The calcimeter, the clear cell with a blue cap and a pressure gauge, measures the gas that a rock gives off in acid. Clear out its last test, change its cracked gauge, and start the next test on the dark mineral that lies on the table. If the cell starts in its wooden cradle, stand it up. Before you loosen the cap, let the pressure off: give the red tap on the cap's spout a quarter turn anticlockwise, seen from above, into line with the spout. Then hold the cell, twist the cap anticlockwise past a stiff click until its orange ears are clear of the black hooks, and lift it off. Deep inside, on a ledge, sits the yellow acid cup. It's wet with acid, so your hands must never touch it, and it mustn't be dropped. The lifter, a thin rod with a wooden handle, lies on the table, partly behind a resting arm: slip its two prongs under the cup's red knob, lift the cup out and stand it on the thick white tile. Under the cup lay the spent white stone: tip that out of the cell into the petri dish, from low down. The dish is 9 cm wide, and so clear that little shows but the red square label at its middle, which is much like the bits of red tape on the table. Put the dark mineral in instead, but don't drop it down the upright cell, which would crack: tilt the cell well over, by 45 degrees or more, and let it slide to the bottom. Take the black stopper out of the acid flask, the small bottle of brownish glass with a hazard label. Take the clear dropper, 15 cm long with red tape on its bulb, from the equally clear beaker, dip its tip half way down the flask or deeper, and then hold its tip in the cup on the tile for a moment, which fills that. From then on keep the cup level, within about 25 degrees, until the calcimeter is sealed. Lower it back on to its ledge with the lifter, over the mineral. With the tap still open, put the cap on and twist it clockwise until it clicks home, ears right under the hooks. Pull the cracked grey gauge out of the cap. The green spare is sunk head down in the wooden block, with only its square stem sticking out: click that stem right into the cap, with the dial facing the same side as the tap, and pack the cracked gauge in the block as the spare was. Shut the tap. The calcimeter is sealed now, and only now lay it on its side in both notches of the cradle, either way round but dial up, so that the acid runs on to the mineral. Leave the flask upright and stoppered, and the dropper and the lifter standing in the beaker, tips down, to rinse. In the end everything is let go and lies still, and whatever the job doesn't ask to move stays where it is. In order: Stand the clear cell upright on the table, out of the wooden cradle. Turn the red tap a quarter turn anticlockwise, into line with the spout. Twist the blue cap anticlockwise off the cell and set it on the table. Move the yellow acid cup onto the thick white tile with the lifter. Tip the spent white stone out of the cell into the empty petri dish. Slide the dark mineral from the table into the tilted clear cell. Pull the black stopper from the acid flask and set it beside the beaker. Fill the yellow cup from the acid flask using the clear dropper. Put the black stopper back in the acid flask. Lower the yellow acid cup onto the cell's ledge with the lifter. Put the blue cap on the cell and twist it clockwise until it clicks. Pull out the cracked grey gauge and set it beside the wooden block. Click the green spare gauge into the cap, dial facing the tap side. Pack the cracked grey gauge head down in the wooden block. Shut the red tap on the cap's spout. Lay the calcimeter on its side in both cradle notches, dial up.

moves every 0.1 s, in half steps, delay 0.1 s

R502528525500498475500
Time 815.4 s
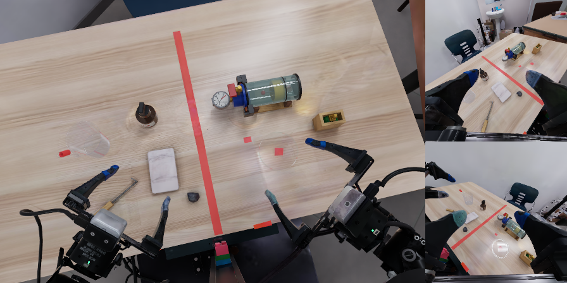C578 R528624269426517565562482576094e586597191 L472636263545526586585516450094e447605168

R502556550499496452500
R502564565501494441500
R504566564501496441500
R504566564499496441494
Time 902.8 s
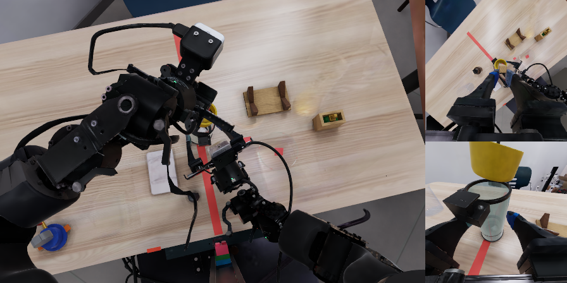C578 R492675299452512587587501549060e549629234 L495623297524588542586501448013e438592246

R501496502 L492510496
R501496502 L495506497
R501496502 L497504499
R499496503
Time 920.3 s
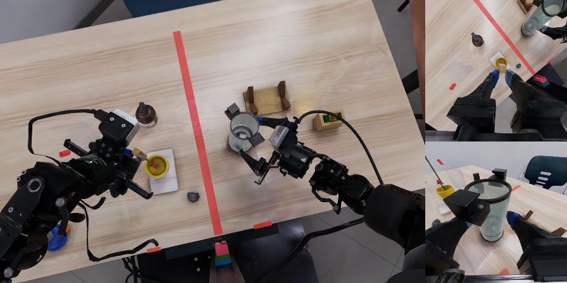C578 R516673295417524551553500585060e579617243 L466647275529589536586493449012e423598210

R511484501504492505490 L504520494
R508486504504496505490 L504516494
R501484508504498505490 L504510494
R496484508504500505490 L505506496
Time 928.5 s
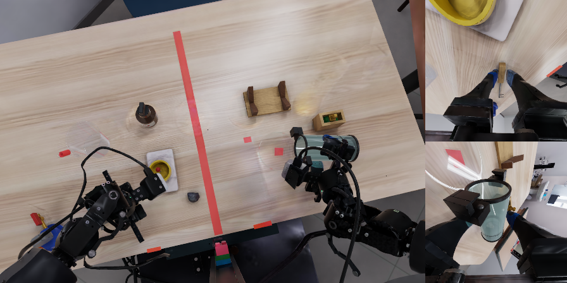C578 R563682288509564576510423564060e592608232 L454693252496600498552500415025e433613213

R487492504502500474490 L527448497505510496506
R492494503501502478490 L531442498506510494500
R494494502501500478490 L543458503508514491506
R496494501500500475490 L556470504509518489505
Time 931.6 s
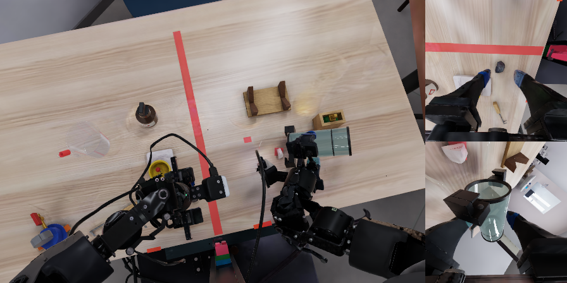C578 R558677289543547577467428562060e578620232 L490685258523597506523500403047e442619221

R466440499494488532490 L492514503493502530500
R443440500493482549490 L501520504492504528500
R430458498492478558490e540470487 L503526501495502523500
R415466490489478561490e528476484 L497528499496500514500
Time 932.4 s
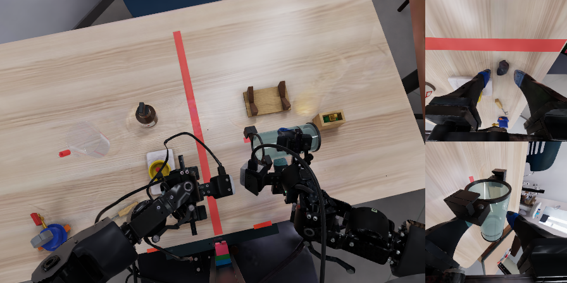C578 R533664286487569571500428570060e588612231 L488692258501600500521500402047e449622226

R412474483489482561490 L506500498e505508490
R448482490496490537490 L508500497499500498460
R483490499500498513490 L502500499501500497460
R499496503 L502500499502500499467
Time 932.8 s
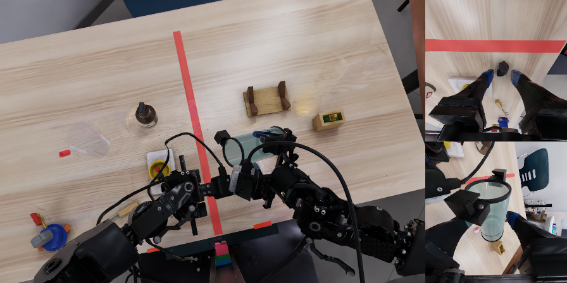C578 R520660284460565564514435574060e589611231 L489692258502600501520500402023e450623225

R496494501 L500500500500500500478
R496494501 L500500500500500500478
R496494501 L498500501500500500478
R494494500
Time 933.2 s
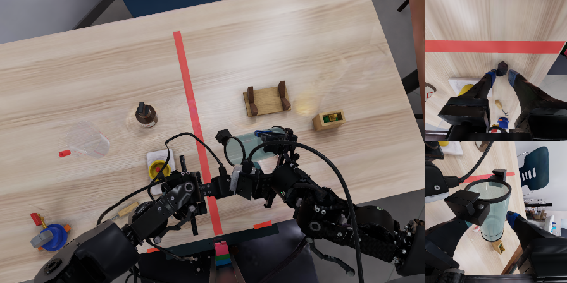C578 R520660284460565565514435574060e589611231 L489692258502600501520500402023e450623225

R496496499
R497498499
hold
hold
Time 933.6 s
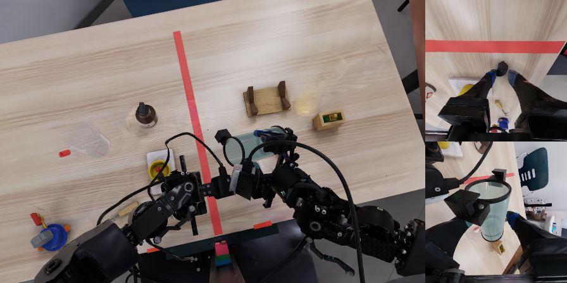C578 R520660284459565565515435574060e589611231 L489692258502600501520500402023e449622224

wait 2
L501462504506502492490
L501422508511504484490
L500412519522508470490
L506422525529510459490
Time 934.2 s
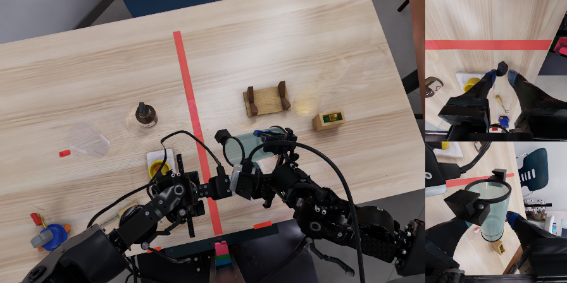C578 R520660284459564565515435574060e589611231 L489682260514599507518505402023e443619221

L509428527530512458490
L515428525530516458490e446450482
L528424528529520459490e456452496
L533420535527522461490
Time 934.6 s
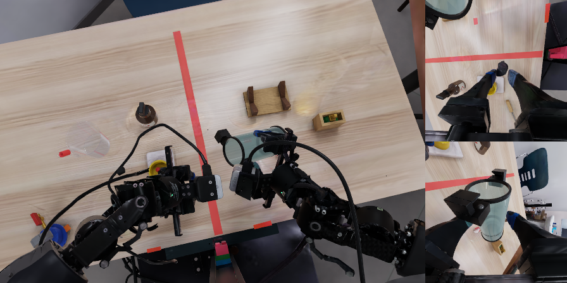C578 R520660284459564565515435574060e589611231 L491669265541589522513519403023e433613217

L546422537529522459490
L551426538528520457490
L548432543526516458490e497488524
L549436547524514458490e504494532
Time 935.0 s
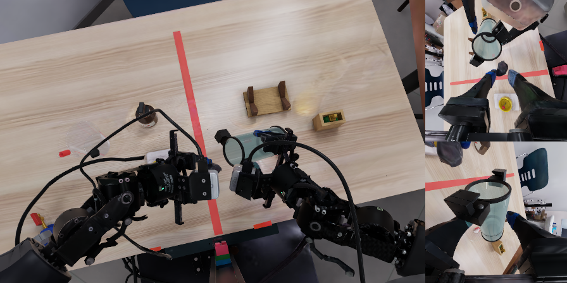C578 R520660284459564565515435574060e589611231 L501654272569566529506535407023e430609218

L529466530515508476490
L510492511504502492490
hold
hold
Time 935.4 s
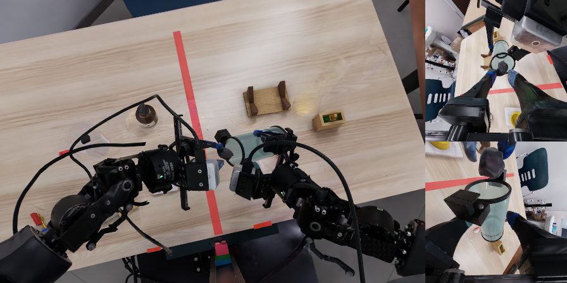C578 R520660284459564565515435574060e589611231 L506648277579553531507542410023e431608221

hold
hold
hold
hold
hold
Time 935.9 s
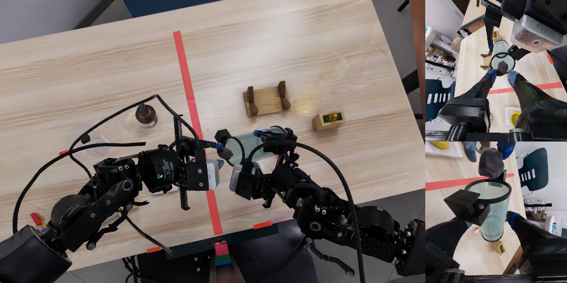C578 R520660284459564565515435574060e589611231 L506648277578554531507542409023e431608222

L512510504501500502490
L523520507
L525520506499498503490
L517518507
L515514506
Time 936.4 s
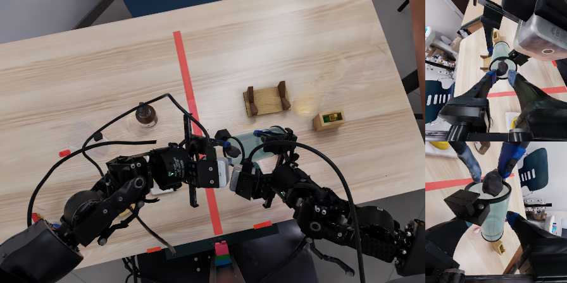C578 R520660284459564565515435574060e589611231 L510650278578554532507542410023e434610224

L515516506
L507512502498500501514
L502506499500500500509
L498502501501500502507
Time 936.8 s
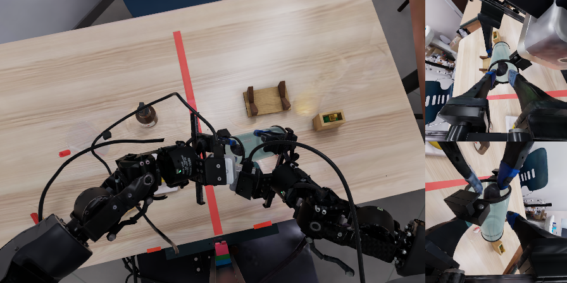C578 R520660284460564565515434574060e589611231 L512653279578555531507542409031e436612225

hold
hold
hold
hold
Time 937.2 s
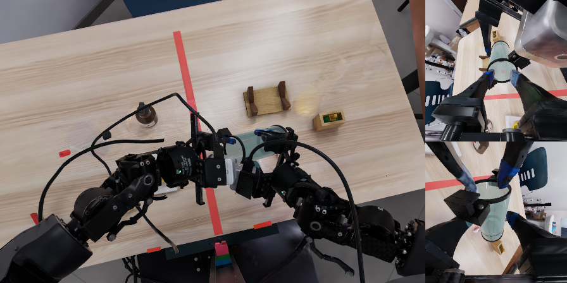C578 R520660284460564565515434574060e590611231 L512653279578555531507542409031e436612225

hold
L485490494
L471482489
L463476485
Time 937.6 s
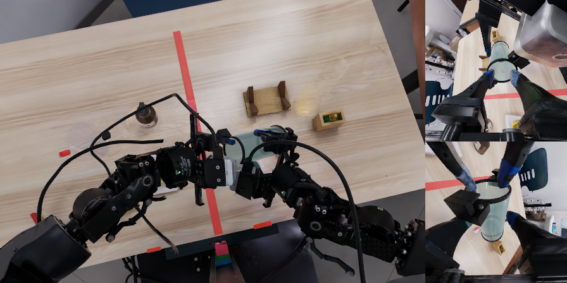C578 R520660284459564565515435574060e590611231 L511652278577555531507542410031e435611225

R501498504 L463472485
R501498504 L480480490
R501498504 L492492496
R501498504
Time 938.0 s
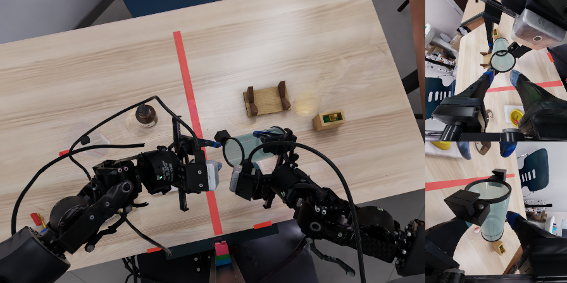C578 R520660284459565564514435575060e590611231 L504649277577555532507542410031e430608221

hold
hold
hold
hold
hold
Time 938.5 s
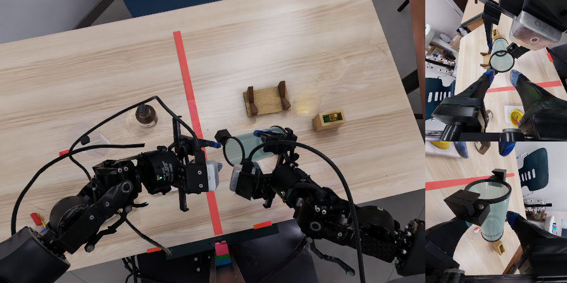C578 R520660284459565565515435574060e589612230 L505648276577555531507542409031e430608220

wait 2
R480508504494504525490 L474508517494476494500
R459518509487510551490 L448518534488452489500
R453528509483512558490 L429532540485440492500
R456532508482512554490 L428534539482440491500
R454530509483512556490 L428534537482440491505
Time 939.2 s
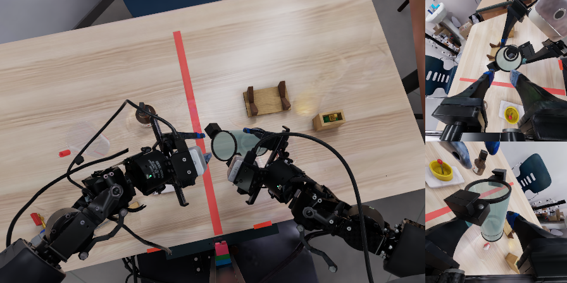C578 R512662286443553563539450578060e585615229 L497650282570552550537533413031e430608216

R454528509483514558490 L425536535483440493505
R453530509483512558490 L427536533480440492506
R451530510482512559490 L428536532480440492500
R458538508485510549490 L431536533480440492500
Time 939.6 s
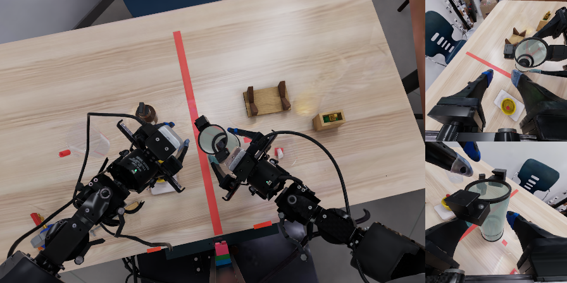C578 R501667288430534564561480577060e576622227 L484656290549555568572520433037e430610212

R468546504487506538490 L435536534480442490500
R483546499492502520490 L432536535480442490500
R496538499496502508490 L430538536480440492500
R499520496 L432540535482440491500e537534515
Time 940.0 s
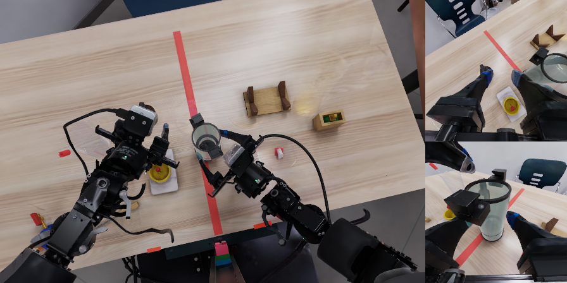C578 R496675289428523565567498574060e565627228 L471661298523561576594507466037e434614213

R496506493 L432538537482440491500e542534524
R495504491 L456526521487462494500
R495504491 L482514504493488498500
R495504491 L493506498
